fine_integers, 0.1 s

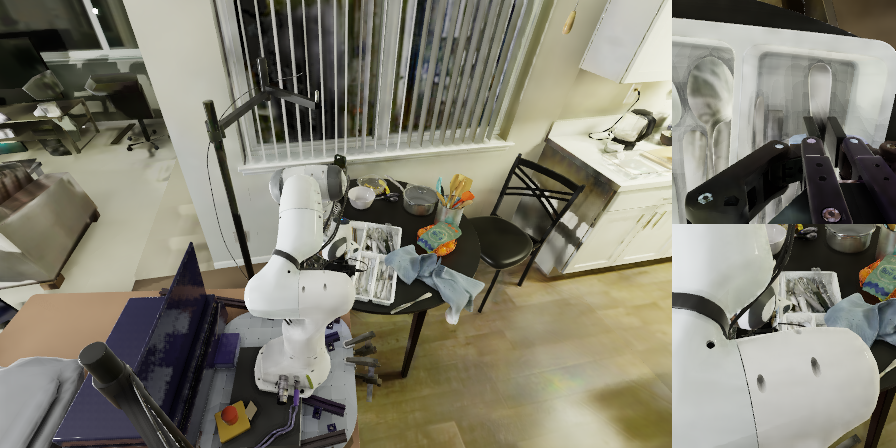R 477 -121 33, -10 2 -99, 18 98 0, 12. Camera -489 -61 1211, 76 -4 -65, -5 -100 0
47709,-12082,3343,-2735,-30267,-214,1208

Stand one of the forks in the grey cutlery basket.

47398,-12975,11326,-2909,-30213,-171,16
